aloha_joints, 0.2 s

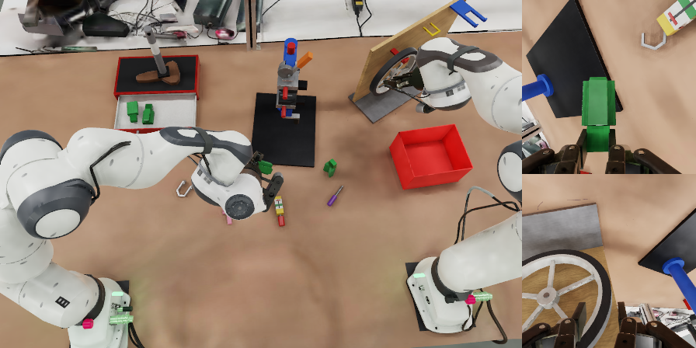R joints 11 3 -6 -134 72 157 99, 607 -440 220, 50 42 -76, -47 86 18, 38. L joints -33 21 -30 -127 86 139 -9, 379 27 128, 65 -10 -75, -63 47 -61, 25. Camera -164 24 1267, 41 -2 -91, -6 -100 -1
[-0.568, 0.363, -0.520, -2.208, 1.504, 2.421, -0.156, 0.28, 0.191, 0.052, -0.101, -2.339, 1.254, 2.739, 1.724, 0.44]

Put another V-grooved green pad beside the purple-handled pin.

[-0.608, 0.382, -0.537, -2.188, 1.534, 2.385, -0.072, 0.00, 0.191, 0.052, -0.101, -2.339, 1.254, 2.739, 1.724, 0.43]
